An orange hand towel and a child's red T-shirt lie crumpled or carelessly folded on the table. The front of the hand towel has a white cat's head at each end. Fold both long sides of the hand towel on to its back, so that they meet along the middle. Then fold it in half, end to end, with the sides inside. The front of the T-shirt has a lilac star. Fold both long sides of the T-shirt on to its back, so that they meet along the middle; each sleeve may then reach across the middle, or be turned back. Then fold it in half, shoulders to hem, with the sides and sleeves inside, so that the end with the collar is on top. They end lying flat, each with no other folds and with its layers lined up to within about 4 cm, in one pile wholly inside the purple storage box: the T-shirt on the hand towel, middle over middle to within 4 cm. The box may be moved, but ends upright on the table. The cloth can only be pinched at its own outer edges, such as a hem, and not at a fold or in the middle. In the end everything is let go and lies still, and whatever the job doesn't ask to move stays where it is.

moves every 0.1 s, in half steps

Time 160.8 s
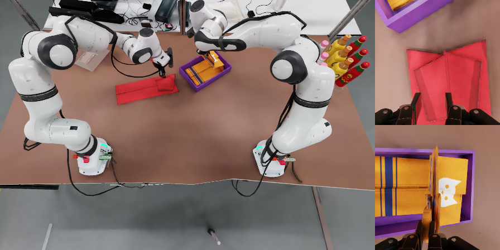C568 R534719457525595517577470556012e598625364 L461749440513599505513503401032e377620369

R469550472519500478490 L400492476497454501500
R472550480517500479490 L407490477500456500500
R471558482517500479490 L401490479500456500500
R472562484519500480490 L398490477500454500500
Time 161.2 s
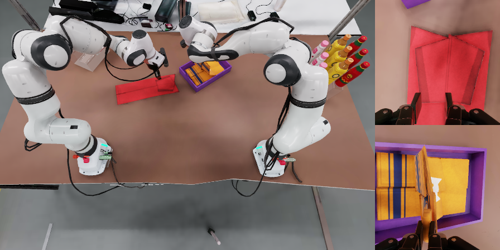C568 R527728451532592521574462555012e592628364 L452750437513599504530500405032e375617366

R477556489519500480490 L404490478499456502500
R481550493518500482490 L396490476497450501500
R485546499515500483490 L388490475497446501500
R489542504515502483490 L380490473498440499500
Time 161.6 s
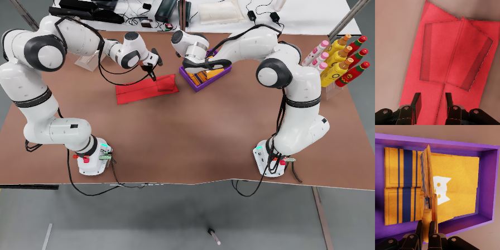C568 R523737446537590525572455553012e587632364 L444751434513599503547497412032e373613362

R489540508517502484490 L372490471498438499500
R489542508518502482490 L370488470497436501500
R489544508518500482490 L368488469497436501500
R488544507516500481490 L371488469497436501500
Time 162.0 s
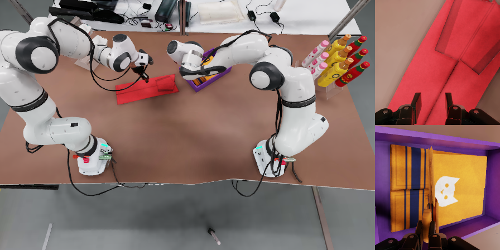C568 R520745444541587528570450551012e582637365 L430752431514599502569492428032e370610357

R488544507516500481490 L373488469499436502500
R494526513514500485523 L373488469499436502500
R498508517512500488523 L373488469498436504500
R505494522512500490523 L373486469496436503500
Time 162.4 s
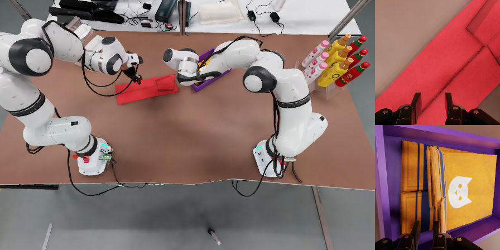C568 R518752442545584530568446550022e578642365 L417753427514599502586488450032e368606352

R510484525511500492512 L373486469496434503500
R497458514511500492500 L382486472499440502500
R482434500511500492500 L391486474501444503500
R469420487510500494500 L400486476501450503500
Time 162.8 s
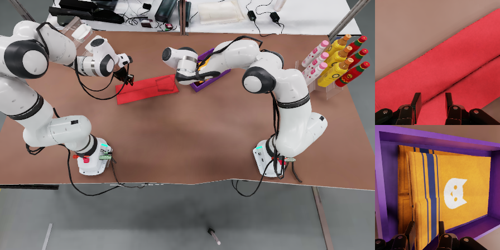C568 R516749443546583531567444549035e577642365 L403754424515599501596486476032e366604347

R483406494499500506500 L397486474500446504500
R507400503488500521500 L390486471498442504500
R523420507484500519500 L407484477501454503500
R540420515478498527500 L403486475501452503500
